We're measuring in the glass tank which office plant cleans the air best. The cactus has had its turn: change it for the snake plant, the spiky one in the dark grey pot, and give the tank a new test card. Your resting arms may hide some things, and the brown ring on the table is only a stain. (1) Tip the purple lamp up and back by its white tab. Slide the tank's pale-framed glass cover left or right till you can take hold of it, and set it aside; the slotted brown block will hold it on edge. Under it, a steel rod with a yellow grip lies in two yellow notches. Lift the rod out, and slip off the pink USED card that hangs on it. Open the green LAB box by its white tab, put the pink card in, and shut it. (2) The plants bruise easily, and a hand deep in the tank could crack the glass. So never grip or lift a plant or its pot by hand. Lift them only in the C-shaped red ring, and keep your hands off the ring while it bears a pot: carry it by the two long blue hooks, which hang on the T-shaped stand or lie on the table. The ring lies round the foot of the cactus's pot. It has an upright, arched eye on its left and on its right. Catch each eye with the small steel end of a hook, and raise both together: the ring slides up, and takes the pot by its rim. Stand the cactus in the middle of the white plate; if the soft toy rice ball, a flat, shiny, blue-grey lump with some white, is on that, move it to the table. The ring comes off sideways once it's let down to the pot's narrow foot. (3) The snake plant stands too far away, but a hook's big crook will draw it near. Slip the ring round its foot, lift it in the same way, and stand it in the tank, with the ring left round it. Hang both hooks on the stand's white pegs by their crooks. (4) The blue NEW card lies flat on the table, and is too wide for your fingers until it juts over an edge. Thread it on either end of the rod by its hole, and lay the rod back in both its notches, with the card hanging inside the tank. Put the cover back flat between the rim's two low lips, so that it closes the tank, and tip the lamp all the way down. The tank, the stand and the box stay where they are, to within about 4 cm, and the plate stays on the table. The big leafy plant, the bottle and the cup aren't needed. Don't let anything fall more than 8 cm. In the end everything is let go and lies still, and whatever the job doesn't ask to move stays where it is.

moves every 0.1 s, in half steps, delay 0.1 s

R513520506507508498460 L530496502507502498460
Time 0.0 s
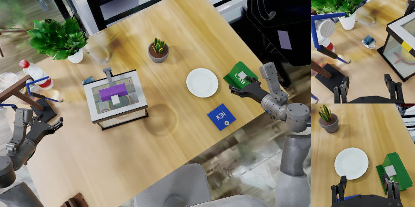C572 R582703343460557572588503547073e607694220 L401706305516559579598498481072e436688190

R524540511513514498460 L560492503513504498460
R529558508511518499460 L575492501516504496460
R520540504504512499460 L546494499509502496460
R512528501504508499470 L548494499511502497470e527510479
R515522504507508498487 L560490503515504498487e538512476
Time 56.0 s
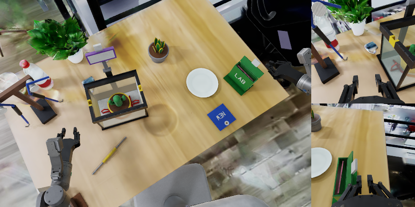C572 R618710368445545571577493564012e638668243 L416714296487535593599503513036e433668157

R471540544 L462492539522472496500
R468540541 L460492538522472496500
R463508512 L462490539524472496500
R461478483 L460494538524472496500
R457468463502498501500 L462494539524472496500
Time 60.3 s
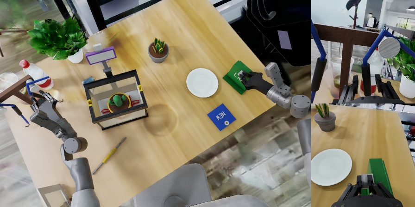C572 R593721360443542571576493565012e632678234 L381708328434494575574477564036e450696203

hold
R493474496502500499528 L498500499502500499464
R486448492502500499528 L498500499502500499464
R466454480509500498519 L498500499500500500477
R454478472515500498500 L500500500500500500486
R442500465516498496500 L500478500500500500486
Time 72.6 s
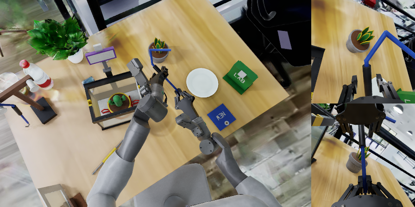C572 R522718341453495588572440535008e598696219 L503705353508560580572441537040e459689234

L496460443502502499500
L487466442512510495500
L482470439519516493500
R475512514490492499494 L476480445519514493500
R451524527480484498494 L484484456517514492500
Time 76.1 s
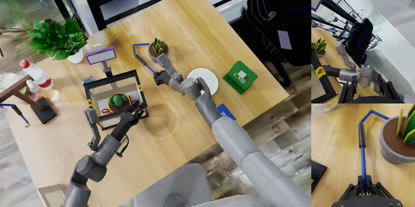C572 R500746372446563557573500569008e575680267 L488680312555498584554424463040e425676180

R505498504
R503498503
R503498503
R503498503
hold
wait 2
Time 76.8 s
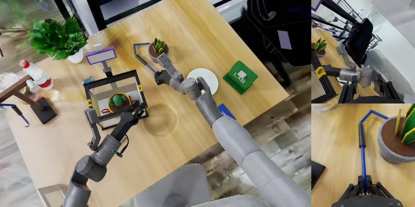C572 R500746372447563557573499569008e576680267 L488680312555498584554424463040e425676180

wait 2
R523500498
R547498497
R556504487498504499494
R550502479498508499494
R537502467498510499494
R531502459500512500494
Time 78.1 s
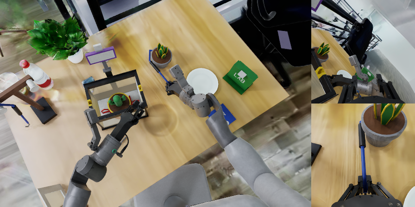C572 R514745358456563564582498557008e588692248 L488680312555498584554424463040e425676180

R493506436498510501494e510516449
R496506434498506499494
R498506433498506499494
R499508429498506501494
R502506428
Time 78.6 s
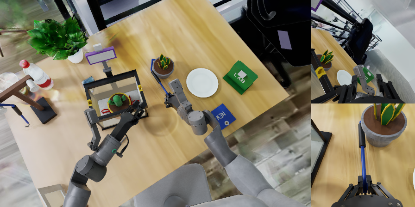C572 R514745343462563568586499550008e590696235 L488680312555498584554424463040e425676180

R506506427500502500494
R508506429
R508506429498502499494e527498449
R510506430498504501494e528496452
R508506436
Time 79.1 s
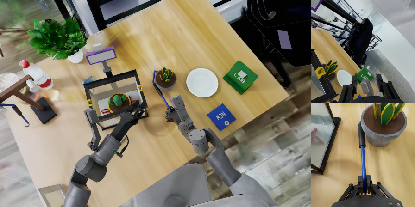C572 R516745328463563568588499548008e594697222 L488680312555498584554424463040e425676180

R506506443
R505504454
R504504472
R504504478501502498494
R504502478
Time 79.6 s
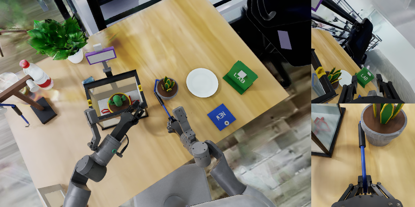C572 R518745316464563569588499547008e598695213 L488680312555498584554424463040e425676180

R500502477
R500502479
R501502482
R502502484
R502502484
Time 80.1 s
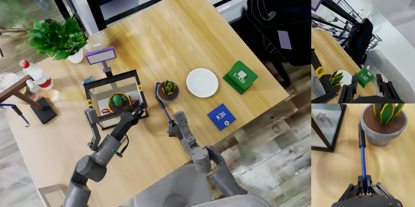C572 R518745312465563569589499546008e599695210 L488680312555498584554424463040e425676180

R502502484
R501502488
R502502494
R501502496
hold
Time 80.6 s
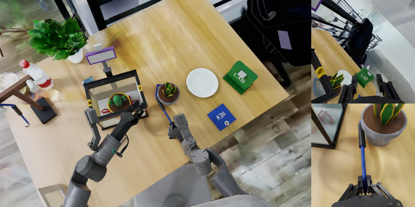C572 R518745310465563569589499546008e599694209 L488680312555498584554424463040e425676180

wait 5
R475504514
R452504530
R438488543
R439476545
R458450530505502510494
R479430517509502519494
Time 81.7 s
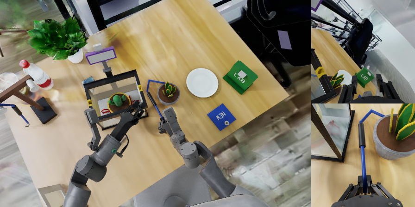C572 R507743317464563569589500546008e591697215 L488680312555498584554424463040e425676180

R492450506506500514494e524498509
R499468502509500519494e542496506
R499464504516498530494
R502466501515498534494
R504472499513498533494
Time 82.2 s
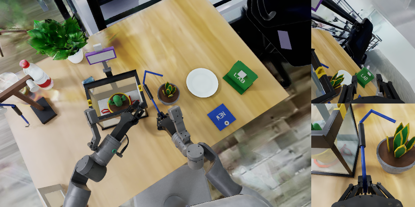C572 R505730318452546575587514548008e597696215 L488680312555498584554424463040e425676180

R506468502513496535494
R508470502512494532494
R509466505510490532494
R510462503508484529494
R514458508507478527494
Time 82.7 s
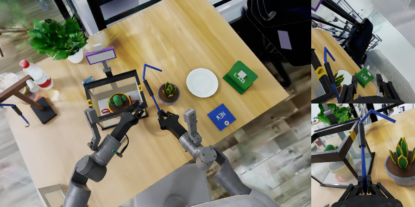C572 R504720317435520574575535556008e604694213 L488680312555498584554424463040e425676180

R514456510504476524494
R515454515505474520494
R513452512505472520494
R516452515505474520494 L512500516
R515452515503472520494 L522500531
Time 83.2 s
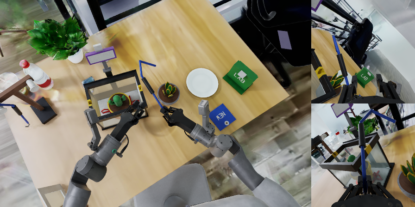C572 R506708317417501555549547573008e612692220 L488680312555498584554424463040e425677180

R511472513501484511494 L518496526
R510474515504488509494e496500522 L510496517
R505470505502482513494e493502525 L508500515
R508468515502484513494 L510498515
R505482512502492507494 L505498510
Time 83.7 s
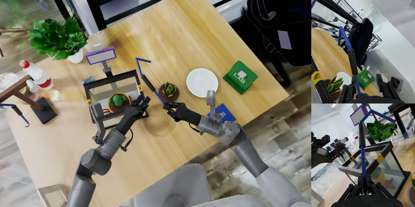C572 R508700318408490539529551581008e613691227 L491680317555498584554424463040e427680185

R505486510501494504494 L504498507
R505484505500492506494 L506500508
R506482508502492507494 L506500508
R506484508500492506494 L504500507
R506484508500492506494 L504500507
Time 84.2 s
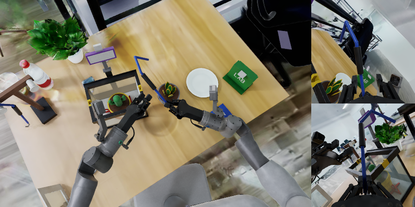C572 R509697319406484532519552583008e613691231 L492680319555498584554424463040e428682187

R504484507500492506494 L506500508
R504486507501494504494 L504500507
R502492507 L503500505
R502496507
R501498504
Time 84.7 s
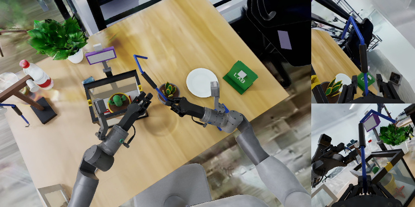C572 R510694319405481527513552584008e613690234 L493680320555498584554424463040e429683189

R501498502
hold
hold
R501498502
R501498502
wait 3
L508500515
L515502529501500498500
L516498532
L510500522
L510498517501500498500
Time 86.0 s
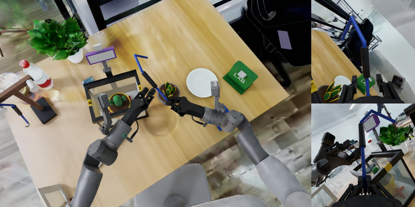C572 R510694320406481527513552584008e613690235 L496680325555497584553424463040e431685193

L508500515
L509498513
L507498510
L507498510
L507500512
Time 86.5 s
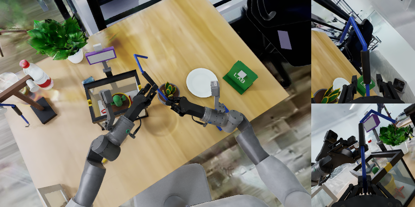C572 R510694320406481527513552584008e613690235 L498680328555497584553424463040e433687197

L507500512
L504500507
hold
hold
hold
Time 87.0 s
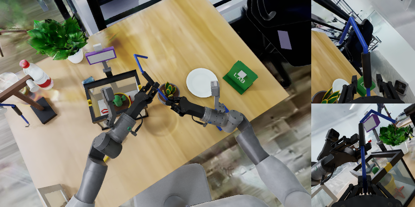C572 R510694320406481527513552584008e613690235 L499680330555497584553424463040e434687199

hold
L500500500500500500460
L500500500500502500460
L500500500500500500474
L498500499500500500485
L498500499500500500485
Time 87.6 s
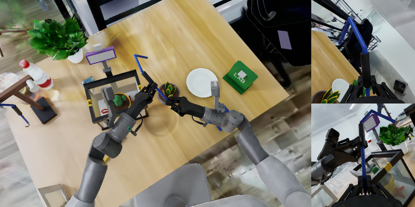C572 R510694320406481527513552584008e613690235 L499680330555497583552424462016e434687199

L498500499500500500485
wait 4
R500498500500500500534
R500498500500500500534
R500500500500500500526
R500502500500500500508
hold
hold
